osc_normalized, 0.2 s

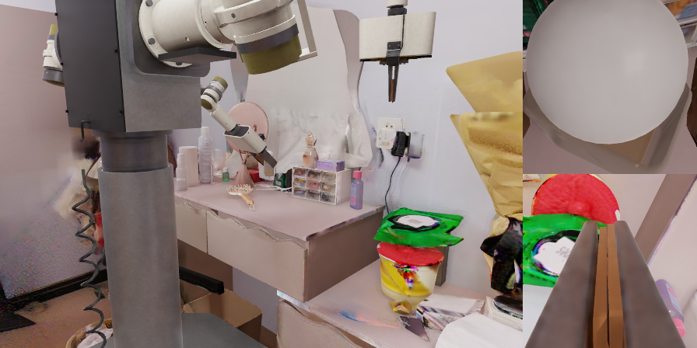R 435 -380 345, 9 2 -100, -34 94 -1, 0. L 529 87 132, 71 -20 -68, -27 -96 0, 54. Camera -362 -719 322, 72 67 -19, 68 -73 0

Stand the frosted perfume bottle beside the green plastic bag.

[0.000, 0.000, 0.000, 0.000, 0.000, 0.000, 1.00, -0.034, -0.323, -0.031, 0.002, -0.002, -0.195, 0.70]
